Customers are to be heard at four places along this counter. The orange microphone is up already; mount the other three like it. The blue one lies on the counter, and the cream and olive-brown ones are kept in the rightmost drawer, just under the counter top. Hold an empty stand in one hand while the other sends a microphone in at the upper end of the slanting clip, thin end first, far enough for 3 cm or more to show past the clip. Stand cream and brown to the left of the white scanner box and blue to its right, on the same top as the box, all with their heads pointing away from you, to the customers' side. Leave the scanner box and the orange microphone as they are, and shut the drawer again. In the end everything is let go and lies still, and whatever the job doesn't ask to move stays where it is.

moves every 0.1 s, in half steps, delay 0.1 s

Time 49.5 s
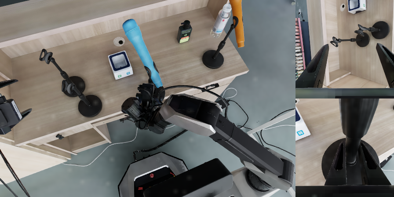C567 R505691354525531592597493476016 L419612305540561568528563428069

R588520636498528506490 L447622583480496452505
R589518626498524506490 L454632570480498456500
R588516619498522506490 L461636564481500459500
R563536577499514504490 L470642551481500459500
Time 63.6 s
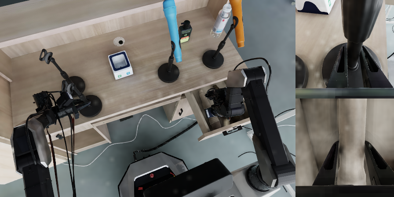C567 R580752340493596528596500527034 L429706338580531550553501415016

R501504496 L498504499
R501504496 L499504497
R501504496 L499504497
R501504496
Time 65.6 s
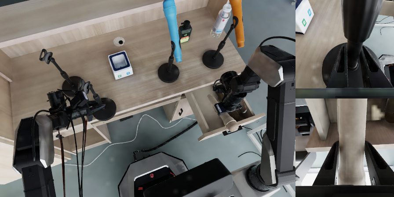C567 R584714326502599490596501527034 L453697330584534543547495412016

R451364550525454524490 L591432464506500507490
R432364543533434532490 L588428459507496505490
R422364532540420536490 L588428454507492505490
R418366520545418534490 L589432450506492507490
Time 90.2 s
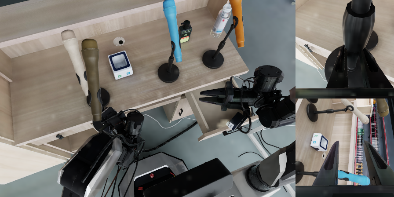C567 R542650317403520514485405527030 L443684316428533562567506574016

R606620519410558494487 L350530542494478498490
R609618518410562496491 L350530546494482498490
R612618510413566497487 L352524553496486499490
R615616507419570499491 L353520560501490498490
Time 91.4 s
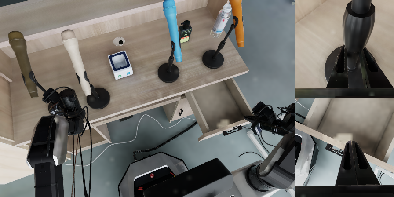C567 R609713317463578550579498562000 L388702338422536551555502583016

R606600469472554489500 L500516504
R591596474478546490500 L500512500
R547588494487528495500 L501512498498502499532
R510580512496512500500 L501512498498502499532
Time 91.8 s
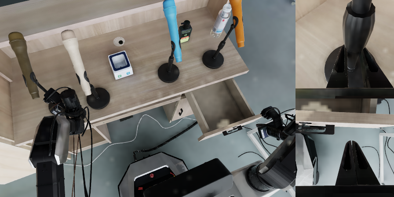C567 R628730314486587547594498533000 L388702339421534551555500584022

R487564518 L518510486496502499525
R483550517 L536510473494502500506
R481532527 L558502460
R481520538 L573496453
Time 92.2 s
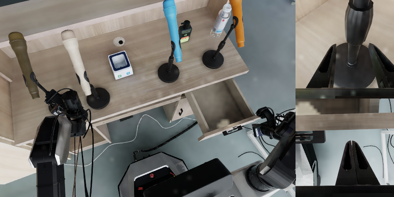C567 R627739318485587546595500531000 L393701335421534551555501584046

R477510555 L574486445
R474504569504496500500 L569476443
R465496598511492500500 L562470442
R462490618515490499500 L560468443
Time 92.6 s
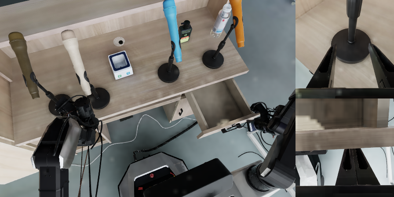C567 R622742327485589544596502528000 L406695325421534551555501584046

R460486624519490501500 L550478453
R461486626521492501500 L538484463
R462486624523494502500 L519498479
R462486624523494502500 L506506489
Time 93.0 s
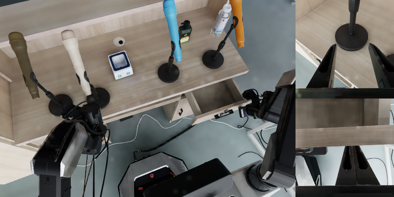C567 R616742347483585550595502530000 L414689319422534552556501583046

R460486622525494503500 L500510494
R460486622526494504500 L500512494
R465486609525494503500 L500512494
R468488597523496502500 L500512494
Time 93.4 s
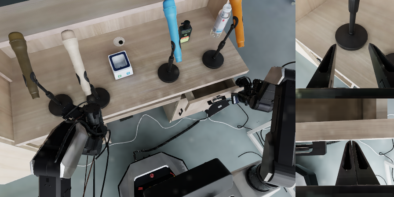C567 R609742367479577560595501531000 L414689319422534552556501583046

R475490572516498502500 L501508496
R480492554513496500500 L501508498
R484492543511496500500 L499506497
R485494539508498501500
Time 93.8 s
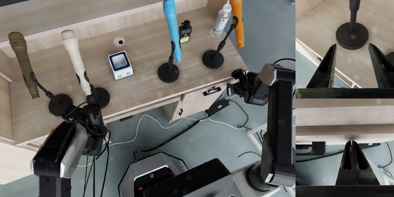C567 R606741377478573565595500532000 L414690318422535552556502583046

R485494539508498501500
R485492539508498501500
R488492527506498500500
R492492516
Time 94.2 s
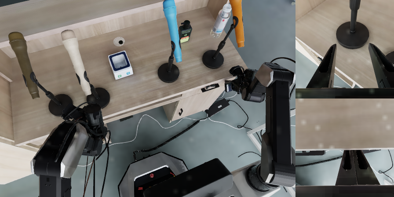C567 R605742381477571566595501532000 L414691318422535552556502583046

R502484490503498499500
R509478465499498497500
R518452447493500495500
R526430442491502496500
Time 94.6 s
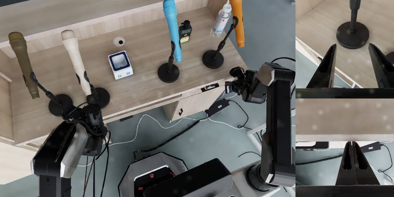C567 R605739375477574564594500533000 L414691318422535552556502583046

R526412442
R525410439501502498500
R526426424
R524436419
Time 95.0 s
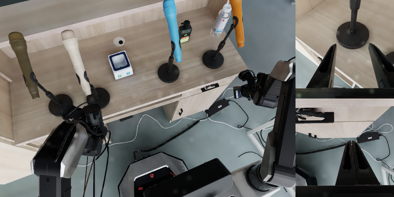C567 R609725361478576562594500533000 L414691318422535552556502583046

R522450429
R519462445
R512476475
R507488492
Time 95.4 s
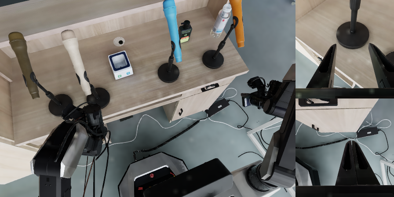C567 R612719350479576562595501532000 L414691318422535552556502583046

R502494501
R501496503
R502496501
R502496501
R502496501
hold
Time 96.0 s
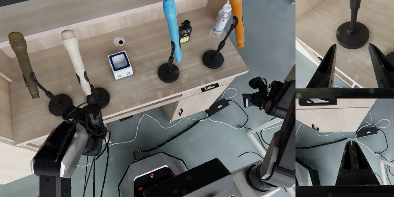C567 R613718350479575562595500532000 L414691318422535552556502583046

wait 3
R500500500500498500540
R500500500501498498540
R500500500500500500540
R500500500498500499533
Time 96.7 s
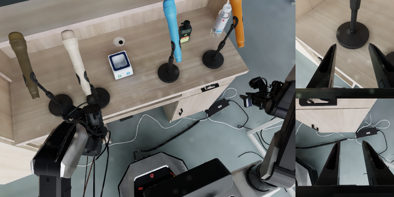C567 R613718350479575562594500533043 L414691318422535552556502583046

R500502500498500499520
R499500502500500500508
hold
hold
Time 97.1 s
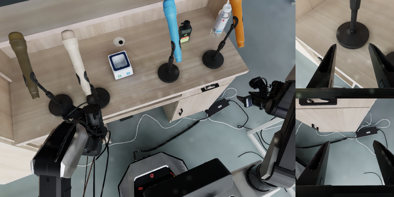C567 R613718350479576562595500533063 L414691318422535552556502583046

hold
hold
hold
hold
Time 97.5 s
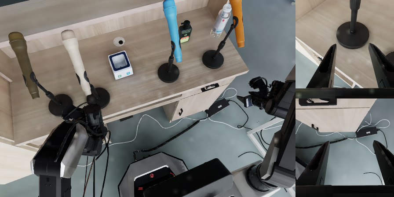C567 R613718350479575562595500533063 L414691318422535552556502583046

hold
hold
hold
hold
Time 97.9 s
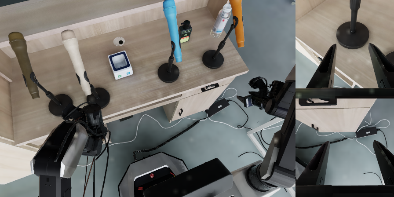C567 R613718350479575562595500533063 L414691318422535552556502583046

hold
hold
hold
hold
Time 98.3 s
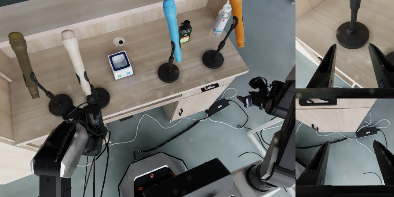C567 R613718350479575562595500533063 L414691318422535552556502583046

done
